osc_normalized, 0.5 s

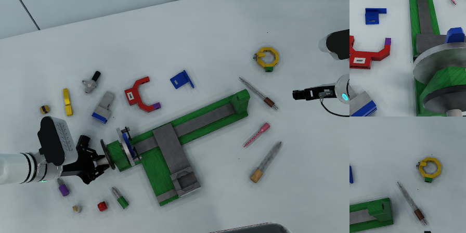R 329 -315 184, 33 9 -94, -3 -99 -10, 62. L 321 168 63, 2 -58 -82, -98 -16 8, 17. Camera 112 49 1063, 26 -7 -96, -26 -97 0

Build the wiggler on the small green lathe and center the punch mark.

[0.000, 0.000, 0.000, 0.000, 0.000, 0.000, -1.00, 0.066, 0.008, 0.004, 0.000, 0.000, 0.000, 1.00]
